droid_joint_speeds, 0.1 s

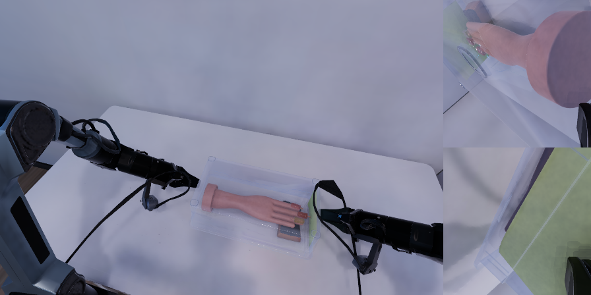R joints -7 111 -40 90 58 82, 321 -157 76, 30 81 -50, -38 59 72, 0. L joints 9 110 -43 -80 59 -87, 318 173 77, 24 -82 -52, 41 57 -71, 0. Camera 2 5 603, 65 19 -74, 28 -96 0

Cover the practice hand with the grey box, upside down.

[-0.13, 0.06, -0.10, -0.11, 0.00, 0.03, 1.00, 0.13, 0.08, -0.14, 0.13, 0.04, -0.05, 1.00]
